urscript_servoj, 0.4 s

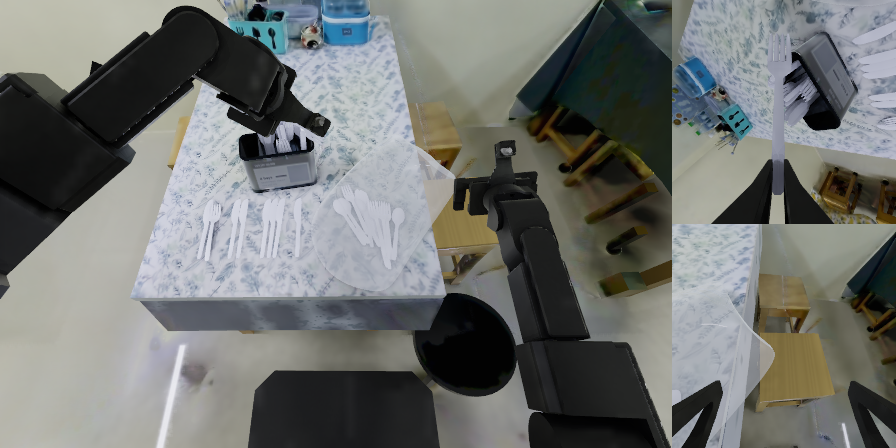R joints -7 10 0 -86 0 1 35, 615 -283 155, 85 -10 -52, -1 -98 17, 99. L joints 56 -27 -54 91 5 -67 -65, 648 136 311, 65 3 -76, -69 45 -57, 8. Torso joints 0. Base. Camera 218 25 652, 50 0 -86, 1 -100 0
servoj([-0.1187, 0.1688, -0.0072, -1.5046, 0.0061, 0.0170, 0.6080]) # right
rq_move(1) # right
servoj([0.9761, -0.4786, -0.9471, 1.5938, 0.0880, -1.1679, -1.1414]) # left
rq_move(234) # left
set_torso([0.000])
set_base([0.000, 0.000, 0.0000])

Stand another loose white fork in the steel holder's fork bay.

servoj([1.4441, -0.4822, -1.5559, 1.5281, -0.5795, -1.2383, -0.1761]) # left
rq_move(255) # left
